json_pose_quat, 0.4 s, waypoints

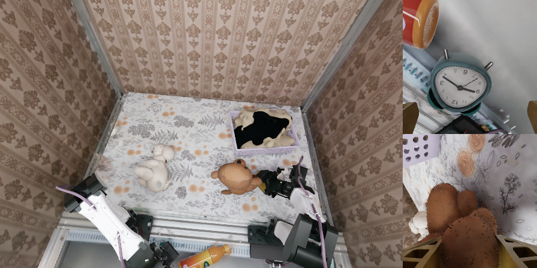R 226 -251 71, 44 64 -63, -51 -40 -76, 40. L -143 135 111, -8 0 -100, -76 65 6, 94. Camera -115 -4 962, 54 3 -84, 9 -100 1
{"right": {"position": [0.226, -0.251, 0.071], "rotation": [0.419, -0.833, 0.350, -0.088], "gripper": 0.040}, "left": {"position": [-0.143, 0.135, 0.111], "rotation": [0.034, 0.421, -0.906, -0.017], "gripper": 0.094}}

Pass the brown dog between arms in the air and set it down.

{"right": {"position": [0.225, -0.251, 0.070], "rotation": [0.418, -0.833, 0.352, -0.087], "gripper": 0.000}, "left": {"position": [-0.131, 0.136, 0.096], "rotation": [-0.004, 0.421, -0.907, -0.005], "gripper": 0.095}}
